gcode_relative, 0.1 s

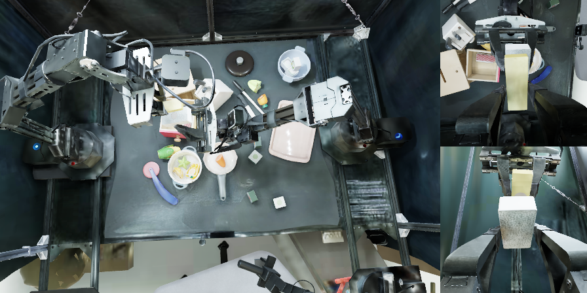R -6 89 338, -1 57 82, 100 0 2, 35. L 0 114 408, -4 -31 -95, -100 -3 5, 25. Camera -235 -3 981, 23 -1 -97, -6 -100 -1

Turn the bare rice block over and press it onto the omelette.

T1 G91 G1 X0.0 Y-0.5 Z-0.2 A-0.2 B0.0 C0.1 S0.0
T2 G91 G1 X-0.3 Y0.2 Z0.4 A0.0 B0.0 C0.0 S0.0
